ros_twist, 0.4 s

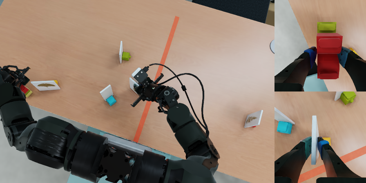R 292 56 102, 26 64 -72, 91 -41 -4, 5. L 144 505 84, 9 23 -97, 94 -35 0, 32. Camera 21 -35 1050, 25 8 -96, 31 -95 0

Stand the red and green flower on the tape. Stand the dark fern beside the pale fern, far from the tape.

right_twist: {linear: {x: -0.002, y: 0.001, z: 0.055}, angular: {x: 0.00, y: 0.00, z: 0.00}}
right_gripper: {position: 0.000}
left_twist: {linear: {x: -0.002, y: -0.001, z: 0.052}, angular: {x: 0.00, y: 0.00, z: 0.00}}
left_gripper: {position: 0.000}
